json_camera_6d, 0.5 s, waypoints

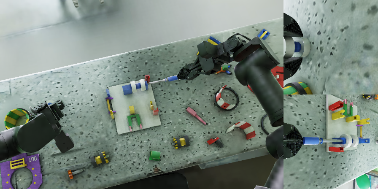R 156 -70 1040, -69 37 63, -22 -93 30, 0. L -349 51 1030, -26 -13 96, -85 50 -16, 43. Camera 1018, 0 -31 -95
{"right": {"position": [0.156, -0.070, 1.040], "rotation": [-0.692, -0.072, -0.718, -0.219, -0.927, 0.304], "gripper": 0.000}, "left": {"position": [-0.349, 0.051, 1.030], "rotation": [0.453, 0.858, 0.243, -0.854, 0.496, -0.160], "gripper": 0.043}}

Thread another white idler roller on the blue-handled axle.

{"right": {"position": [0.156, -0.071, 1.039], "rotation": [-0.692, -0.071, -0.718, -0.219, -0.927, 0.303], "gripper": 0.000}, "left": {"position": [-0.350, 0.043, 1.005], "rotation": [0.453, 0.858, 0.243, -0.853, 0.496, -0.161], "gripper": 0.000}}
